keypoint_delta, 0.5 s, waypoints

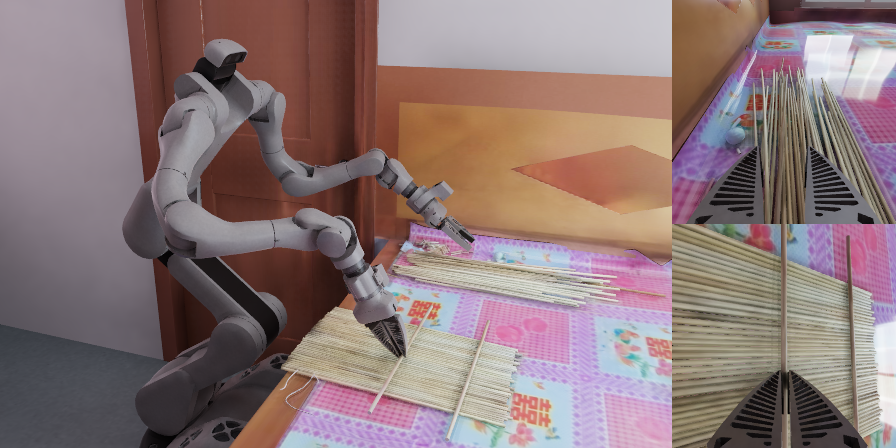R 156 807 1318, 46 89 -1, 83 -44 -34, 6. L 427 753 1891, 74 61 -27, -34 0 -94, 59. Base. Camera 847, 0 34 94, 100 0 0

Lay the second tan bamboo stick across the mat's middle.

R498502499492504504510494496 L511529507501506526481507458 B499500499
